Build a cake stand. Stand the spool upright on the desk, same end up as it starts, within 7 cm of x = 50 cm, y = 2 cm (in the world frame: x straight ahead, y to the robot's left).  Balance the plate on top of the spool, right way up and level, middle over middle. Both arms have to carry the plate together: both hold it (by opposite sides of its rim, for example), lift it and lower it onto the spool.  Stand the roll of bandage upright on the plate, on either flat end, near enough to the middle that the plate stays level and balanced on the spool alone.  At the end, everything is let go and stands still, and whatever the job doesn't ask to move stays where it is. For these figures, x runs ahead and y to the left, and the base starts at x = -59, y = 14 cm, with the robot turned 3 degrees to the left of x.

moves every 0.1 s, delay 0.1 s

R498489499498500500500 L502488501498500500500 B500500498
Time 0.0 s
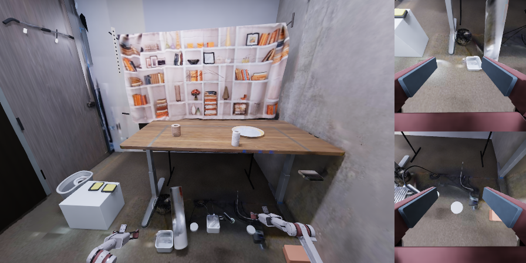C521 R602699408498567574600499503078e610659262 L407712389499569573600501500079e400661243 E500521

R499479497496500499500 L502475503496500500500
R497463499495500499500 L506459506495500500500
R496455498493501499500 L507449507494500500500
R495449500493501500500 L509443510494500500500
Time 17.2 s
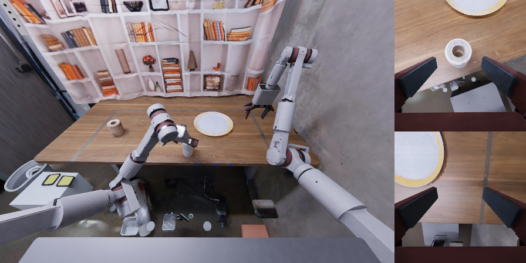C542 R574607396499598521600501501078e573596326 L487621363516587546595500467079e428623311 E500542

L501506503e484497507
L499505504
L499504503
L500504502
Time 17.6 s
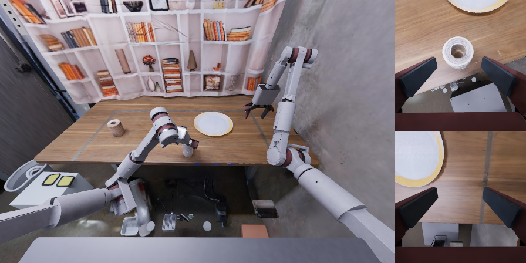C542 R574607396499598521600501501078e573596326 L487624364516588545595500467079e425622312 E500542

L500504502
L500503502e491498503
L501503502e491497504
L500503503
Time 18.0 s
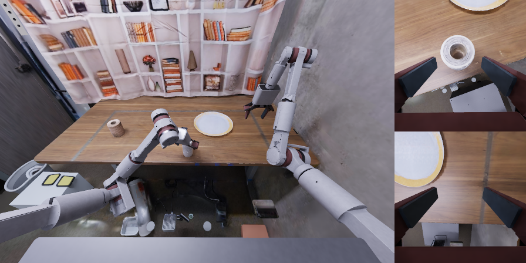C542 R574607396499598521600501501078e573596326 L487626365516588545595500467079e423623312 E500542

L500503502
L500503501
L500503502
L501503502
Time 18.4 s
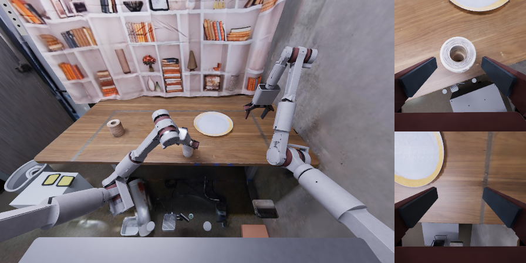C542 R574607396499598521600501501078e573596326 L487627366516588546595500467079e421622312 E500542

L501503502
L500503502
L500502501
hold
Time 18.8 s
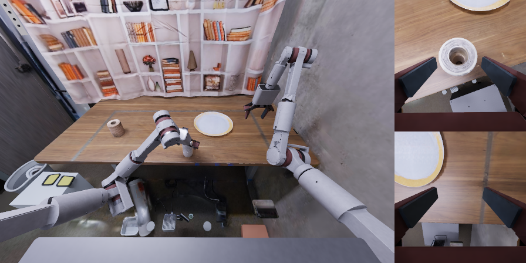C542 R574607396499598521600501501078e573596326 L488628367516587546595500468079e421623312 E500542

hold
hold
hold
L500500500500500499460
L500500500500500499460
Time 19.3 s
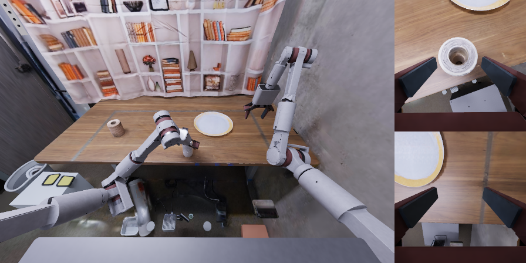C542 R574607396499598521600501501078e573596326 L488628367516587546595500468074e421623312 E500542

L499500500500500500460
L500499501500500500460
L500499500500500500460
L500499500500500500460
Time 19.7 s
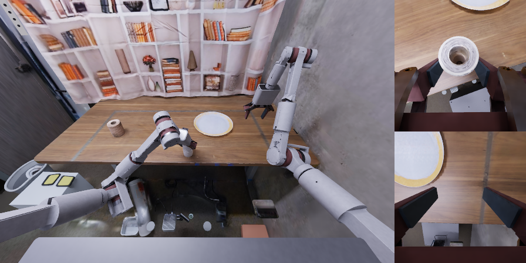C542 R574607396499598521600501501078e573596326 L488628367516587546595500468051e420623312 E500542

L500493501
L499486502
L494479510
L490476517
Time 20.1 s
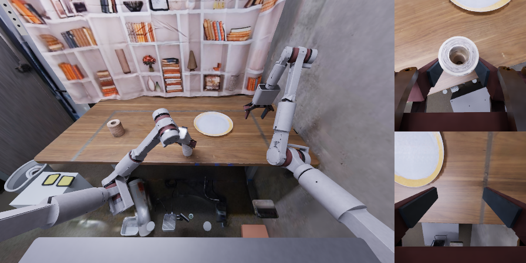C542 R574607396499598521600501501078e573596326 L487626367516588545595500467051e421621314 E500542

L487474522
L486472524e486473520
L491482514e488481514
L495493505
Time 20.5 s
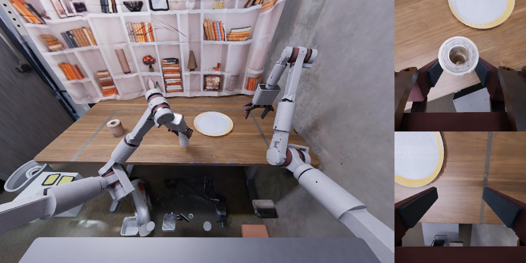C542 R574607396499598521600501501078e573596326 L482616375516588545594500467051e419613320 E500542

hold
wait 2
L493504517500498500490e497501499
L474515554500494499490e491504497
L453526577500491500490e488507496
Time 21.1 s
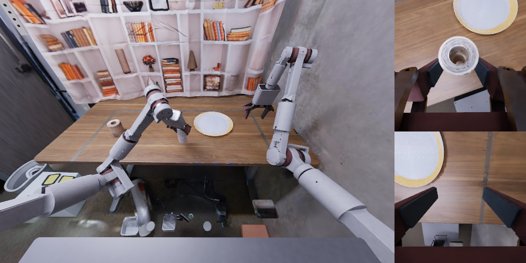C542 R574607396499598521600501501078e573596326 L480616383515587546595500469051e417612321 E500542

L453526561499492501490e490506496
L477513525499496500490e495502498
L495502504
hold
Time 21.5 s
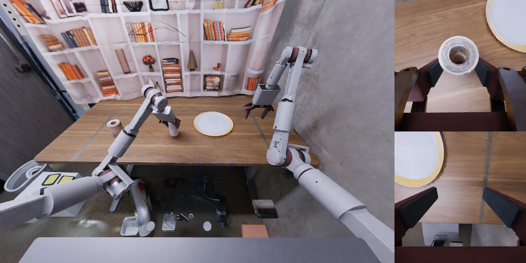C542 R574607396499598521600501501078e573596326 L465625402511588546597500477051e413614319 E500542

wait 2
L500502500
L500503500
L501503500
L501503500
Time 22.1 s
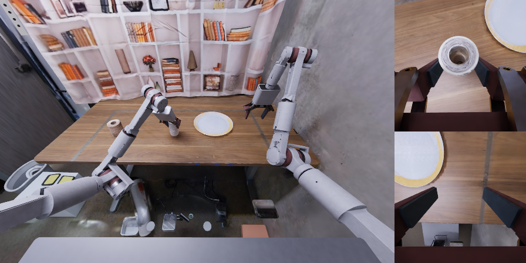C542 R574607396499598521600501501078e573596326 L466625402511588547597500477051e413615319 E500542

L500504500e491497502
L500504500e490497503
L498503501
L499503501
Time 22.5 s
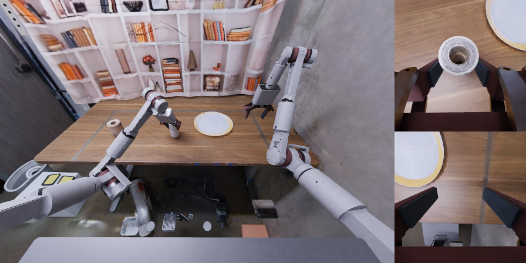C542 R574607396499598521600501501078e573596326 L466627402511588546597500477051e411615319 E500542

L500504500
L500504500
L500503500500499501490
L500503500
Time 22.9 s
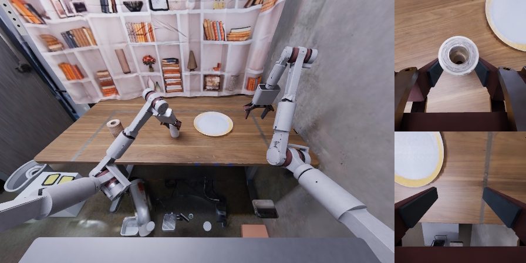C542 R574607396499598521600501501078e573596326 L466628402511587547597500477051e410615319 E500542

Le494497502
Le494497502
hold
hold
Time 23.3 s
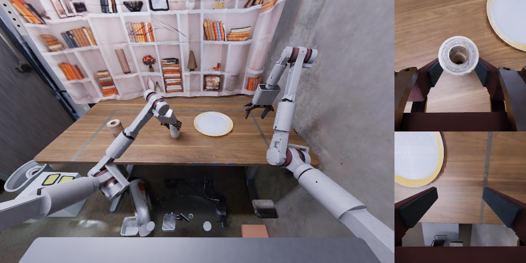C542 R574607396499598521600501501078e573596326 L466628402511587547598500478051e409615319 E500542

hold
L500499500500500500529
L500499500500500500529
L500499500500500500526
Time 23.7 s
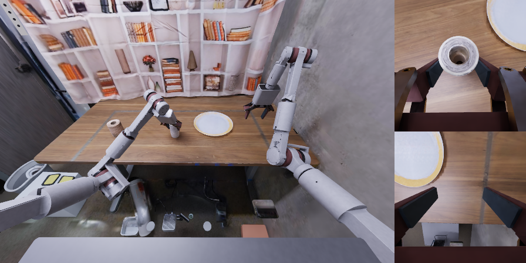C542 R574607396499598521600501501078e573596326 L466628402511587547598500478052e409615319 E500542

L500500500500500500509
hold
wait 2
L500490498
L499480496
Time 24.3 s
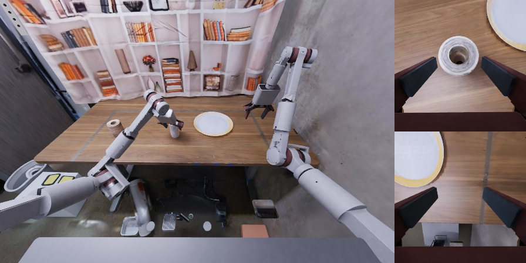C542 R574607396499598521600501501078e573596326 L466629402510588547598500478078e409614320 E500542

L498466493
L498456491
L498449490
L498447489
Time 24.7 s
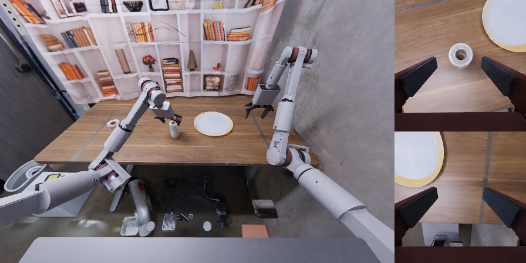C542 R574607396499598521600501501078e573596326 L465617399509588547598501478078e411609323 E500542

L500468495e500478511
L501490500e495491505
hold
hold
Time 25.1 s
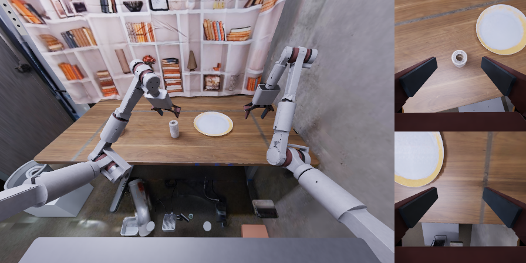C542 R574607396499598521600501501078e573596326 L465603397511587548597500478078e412601327 E500542

hold
L501501502499501499500e500499500
L503504507497501498500e500497501
L505509514495502497500e500495502
L507514519493503495500e500494502
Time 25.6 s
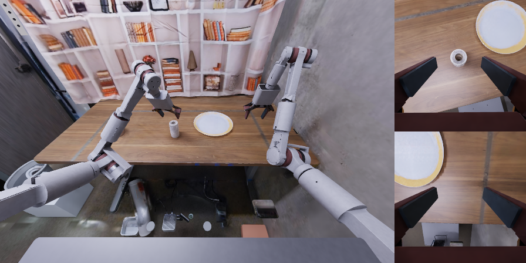C542 R574607396499598521600501501078e573596326 L466606398513589544597498476078e412600327 E500542

L509518523491503492500e500493503
L511520526490503489500e501491503
L512522527489502487500e501490503
L514522527489502484500e501489504
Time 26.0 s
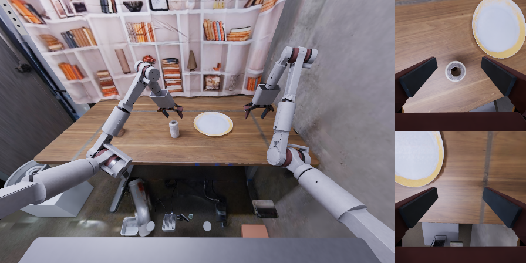C542 R574607396499598521600501501078e573596326 L470614408527591531595482473078e412597329 E500542

L516521527490501481500e501489504
L517519525490500480500e501488504
L518517523490498479500e502487504
L517513522491496479500e502488503
